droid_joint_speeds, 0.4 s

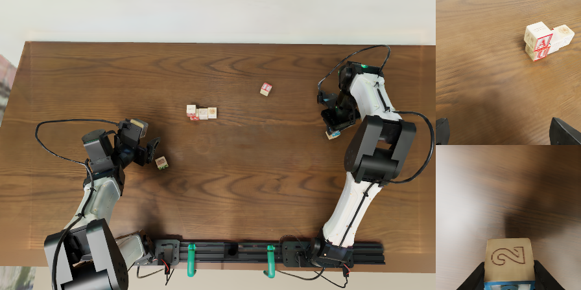R joints -10 131 105 -76 6 -29, 383 -341 46, -22 -8 -97, 33 -94 1, 29. L joints 18 77 28 6 38 28, 335 255 105, 74 -40 -54, -46 -89 3, 69. Camera 27 37 896, 33 1 -94, 1 -100 0

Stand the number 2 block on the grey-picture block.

[0.22, -0.41, -0.46, 0.34, -0.15, 0.28, 1.00, 0.00, 0.01, 0.01, 0.00, 0.01, 0.00, 0.23]
